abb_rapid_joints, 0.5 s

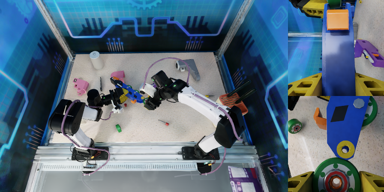R joints 42 86 71 -45 -19 -20, 241 -18 177, 13 55 -82, 93 -35 -9, 49. L joints -11 95 21 71 58 90, 299 102 160, 36 -93 -3, -5 2 -100, 33. Camera -164 -8 951, 49 1 -87, 0 -100 -2
T_ROB_R: MoveAbsJ [41.9,86.2,71.3,-45.5,-18.6,-20.3], vmax, fine, tool0;
T_ROB_R: g_MoveTo 49.4;
T_ROB_L: MoveAbsJ [-11.0,95.0,21.2,71.3,58.1,89.6], vmax, fine, tool0;
T_ROB_L: g_MoveTo 32.6;

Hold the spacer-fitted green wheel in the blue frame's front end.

T_ROB_R: MoveAbsJ [42.1,87.9,72.2,-46.0,-18.1,-20.3], vmax, fine, tool0;
T_ROB_R: g_MoveTo 36.9;
T_ROB_L: g_MoveTo 19.0;
